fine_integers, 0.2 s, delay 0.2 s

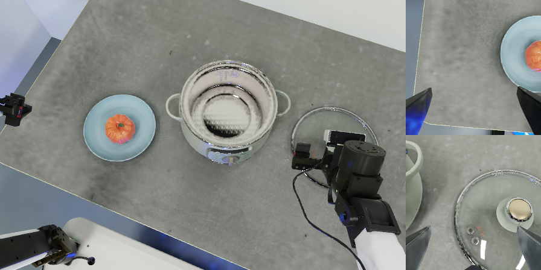R 430 -188 142, 65 16 -74, 24 -97 1, 87. L 246 478 221, 40 2 -92, 10 -99 2, 87. Camera 144 -5 802, 31 12 -94, 37 -93 0
42990,-18783,14215,-28335,-3534,-10972,8661,24636,47773,22074,-30680,-1577,-6373,8744

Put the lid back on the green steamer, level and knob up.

45580,-25890,10545,-29136,-1314,-10920,8779,24640,47776,22068,-30679,-1578,-6379,8775
